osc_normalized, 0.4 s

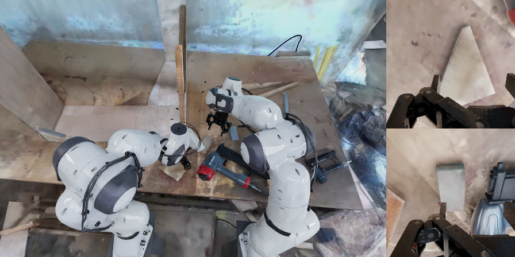R 525 -76 117, -33 16 -93, -47 -88 2, 77. L 334 103 87, 0 0 -100, -78 -62 0, 88. Camera -116 17 1141, 54 3 -84, 8 -100 1

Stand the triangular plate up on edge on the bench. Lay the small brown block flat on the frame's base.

[0.058, 0.085, -0.095, 0.018, 0.004, 0.038, -0.76, 0.002, 0.004, 0.000, 0.001, 0.003, -0.004, -1.00]
